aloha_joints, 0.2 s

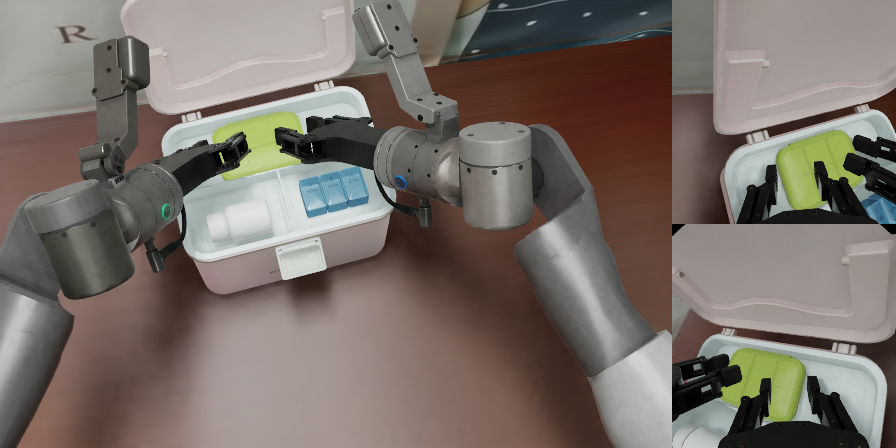R joints 18 13 -22 -85 42 48 2, 550 -35 127, 60 56 -57, 38 -83 -41, 35. L joints -25 22 34 -90 -78 42 32, 546 49 129, 62 -42 -66, -17 -90 41, 36. Camera 116 8 897, 39 -7 -92, -18 -98 0
[-0.438, 0.386, 0.587, -1.571, -1.357, 0.728, 0.565, 0.50, 0.321, 0.228, -0.387, -1.478, 0.728, 0.837, 0.037, 0.49]

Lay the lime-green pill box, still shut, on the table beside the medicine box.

[-0.438, 0.367, 0.591, -1.579, -1.359, 0.728, 0.588, 0.48, 0.312, 0.207, -0.394, -1.492, 0.726, 0.840, 0.014, 0.48]
